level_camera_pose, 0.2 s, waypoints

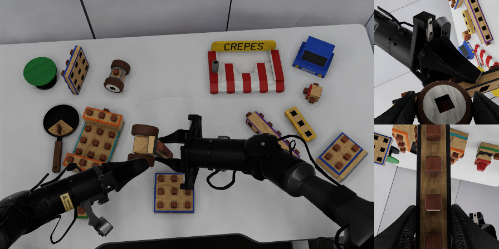R -50 755 274, -83 51 24, -12 26 -96, 31. L -93 717 228, 88 17 44, -31 91 26, 52. Camera 940, 0 92 40, 100 0 0
R488689319417551524488526404031 L477679307588517544469591526052

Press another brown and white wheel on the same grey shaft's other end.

R488689319417551524487525404000 L477680307588517544469592526066
